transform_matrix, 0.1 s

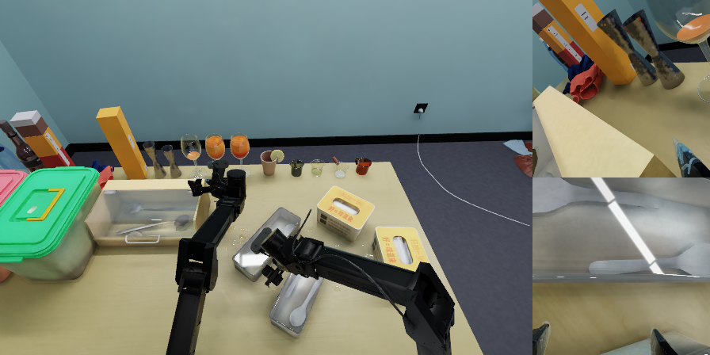R 353 34 78, 50 16 -85, 69 -67 28, 61. L 647 309 139, 58 80 -13, 60 -54 -59, 88. Camera -65 76 859, 71 -1 -71, -4 -100 -2
right matrix: 0.527 0.687 0.501 0.353 0.724 -0.671 0.159 0.034 0.445 0.279 -0.851 0.078; gripper: 0.061
left matrix: 0.543 0.603 0.585 0.647 -0.266 -0.537 0.801 0.309 0.796 -0.591 -0.131 0.139; gripper: 0.088

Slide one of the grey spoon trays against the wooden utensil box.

right matrix: 0.526 0.687 0.501 0.353 0.724 -0.671 0.159 0.034 0.446 0.279 -0.850 0.078; gripper: 0.063
left matrix: 0.537 0.606 0.587 0.642 -0.261 -0.542 0.799 0.302 0.802 -0.582 -0.133 0.146; gripper: 0.087
